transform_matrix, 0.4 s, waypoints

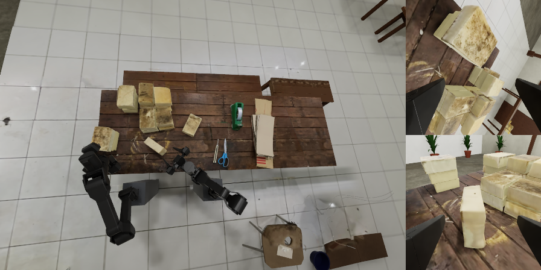R 235 30 145, 60 75 -28, 78 -63 0, 86. L 244 351 255, 66 25 -71, 56 46 69, 86. Camera 112 -21 1135, 24 -15 -96, -4 -99 15
right matrix: 0.180 0.780 0.599 0.235 0.218 -0.625 0.749 0.030 0.959 -0.004 -0.282 0.145; gripper: 0.086
left matrix: -0.503 0.556 0.662 0.244 0.848 0.464 0.254 0.351 -0.166 0.689 -0.705 0.255; gripper: 0.086

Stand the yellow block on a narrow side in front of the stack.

right matrix: 0.180 0.779 0.600 0.234 0.217 -0.626 0.749 0.029 0.959 -0.004 -0.282 0.146
left matrix: -0.503 0.555 0.662 0.244 0.848 0.465 0.255 0.351 -0.167 0.690 -0.705 0.255
